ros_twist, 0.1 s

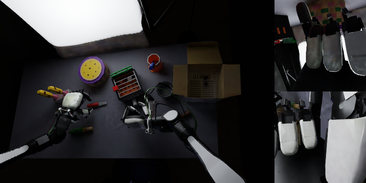R 421 -73 67, 39 17 -91, 40 -92 -1, 23, tips 40 96 67, 43 47 72, 22 73 5, 37 71 -9, 48 71 -25. L 442 178 44, 11 -74 -66, 99 14 2, 32, tips 44 -100 71, 44 -41 74, 22 -72 11, 34 -72 -3, 47 -70 -18. Camera 312 -245 867, 22 19 -96, 0 -98 -20

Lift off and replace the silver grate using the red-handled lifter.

right_twist: {linear: {x: 0.000, y: 0.000, z: 0.000}, angular: {x: 0.00, y: 0.00, z: 0.00}}
right_gripper: {position: 0.030}
right_thumb: {thumb_x: 0.000, thumb_y: 0.000, thumb_z: 0.000}
right_index: {index_x: 0.000, index_y: 0.000, index_z: 0.000}
right_middle: {middle_x: 0.000, middle_y: 0.000, middle_z: 0.000}
right_ring: {ring_x: 0.000, ring_y: 0.000, ring_z: 0.000}
right_little: {little_x: 0.000, little_y: 0.000, little_z: 0.000}
left_twist: {linear: {x: 0.003, y: 0.008, z: -0.006}, angular: {x: 0.00, y: 0.00, z: 0.00}}
left_gripper: {position: 0.030}
left_thumb: {thumb_x: 0.000, thumb_y: 0.000, thumb_z: 0.000}
left_index: {index_x: 0.000, index_y: 0.000, index_z: 0.000}
left_middle: {middle_x: 0.000, middle_y: 0.000, middle_z: 0.000}
left_ring: {ring_x: 0.000, ring_y: 0.000, ring_z: 0.000}
left_little: {little_x: 0.000, little_y: 0.000, little_z: 0.000}
